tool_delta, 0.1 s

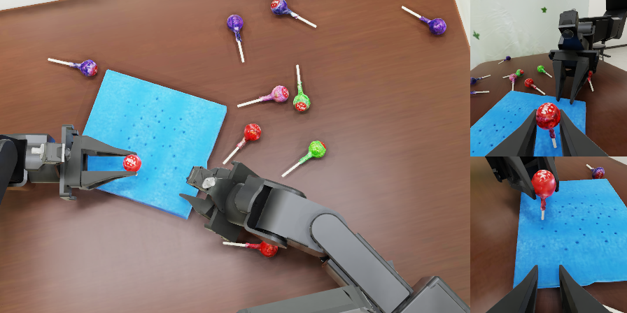R -65 1025 201, -76 56 33, 39 -1 92, 23. L -152 983 230, 100 6 1, 0 9 -100, 24. Camera 1055, 0 97 24, 100 0 0

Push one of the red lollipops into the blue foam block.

R498501500500498500501 L496502498500499499476
